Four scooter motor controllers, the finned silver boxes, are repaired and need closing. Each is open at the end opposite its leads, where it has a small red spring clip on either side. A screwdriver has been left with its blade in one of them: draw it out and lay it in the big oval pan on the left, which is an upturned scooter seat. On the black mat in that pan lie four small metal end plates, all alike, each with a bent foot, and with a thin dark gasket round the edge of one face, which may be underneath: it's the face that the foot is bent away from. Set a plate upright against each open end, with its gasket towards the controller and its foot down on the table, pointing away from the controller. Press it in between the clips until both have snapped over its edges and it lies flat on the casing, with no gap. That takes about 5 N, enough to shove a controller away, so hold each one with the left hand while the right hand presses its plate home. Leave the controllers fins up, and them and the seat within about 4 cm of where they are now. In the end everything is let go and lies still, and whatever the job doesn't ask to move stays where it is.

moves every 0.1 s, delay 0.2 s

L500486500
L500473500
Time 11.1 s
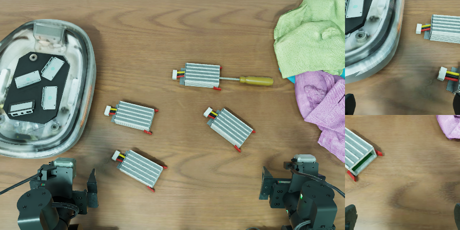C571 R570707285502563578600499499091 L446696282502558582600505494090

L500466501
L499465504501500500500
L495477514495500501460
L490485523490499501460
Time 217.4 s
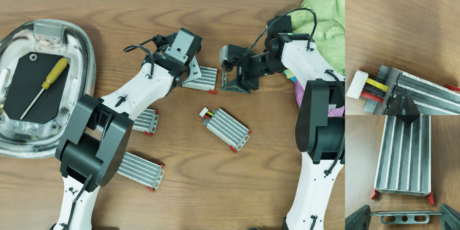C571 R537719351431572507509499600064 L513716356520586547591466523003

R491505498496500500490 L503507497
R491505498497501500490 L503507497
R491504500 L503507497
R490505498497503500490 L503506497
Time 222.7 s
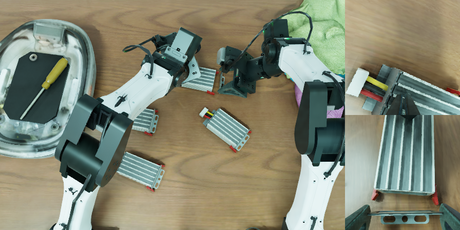C571 R536721349431572507514504599064 L512716356519586547592467523003

R500498503 L506507496498502499500
R499498502 L506507496498502499500
R499498502 L506507496498502499500
R499499501 L506507496498502499500
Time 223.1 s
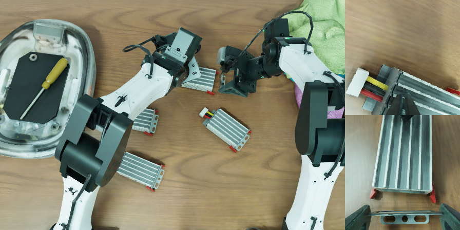C571 R536720350432573508514502599064 L512716356519586547592467523003

L506507496498502499500
L506507497498502499500
L505507496498502499500
L506507497498502499500
R499499498 L506507496498502499500
R499499496500499501490 L506507496498502499500
R500500494 L506507497498502499500
R499501492499498501490 L506507497498502499500
R499503492 L506507496498502499500
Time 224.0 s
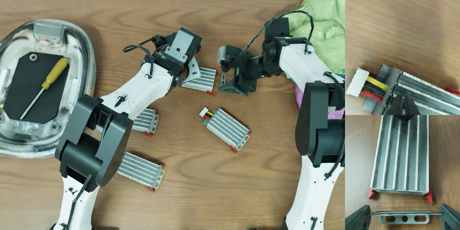C571 R536719350432573509514501599064 L512716356519586547592467523003

R499504491 L506507496498502499500
R498505492 L506507497498502499500
R497505492 L506507497498502499500
R494505492 L506507496498502499500
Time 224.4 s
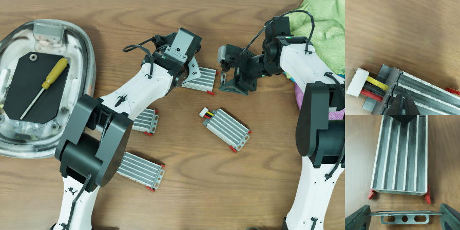C571 R536719351432573510514500599064 L512716356519586547592467523003

R492505492498499502490 L506506497498502499500
R491505493 L506507496498502499500
R488506491497499502490 L506506497498502498500
R488507490496499502490 L506507497498502499500
R488507491496498502490 L505507496498502499500
R490507491495499502490 L506507496498502499500
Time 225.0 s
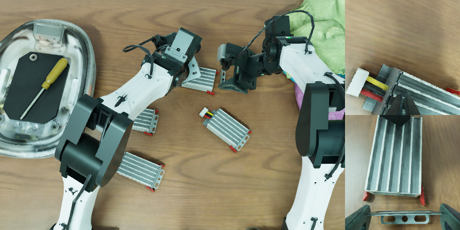C571 R536718352432572512514497599064 L512716356519586547592467523003

R491507492495499502490 L506507496498502499500
R490507492496501502490 L506507497498502499500
R490508492496503502490 L506507497498502499500
R490508489495503502490 L506507496498502499500
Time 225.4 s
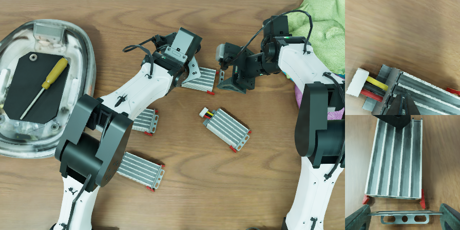C571 R535718352432572512515497599064 L512716356519586547592467523003

R491509485493502502490 L506507496498502498500
R492508487494501501490 L506507497498502499500
R492508487495500501490 L506507496498502499500
R492508487495499501490 L506507497498502499500
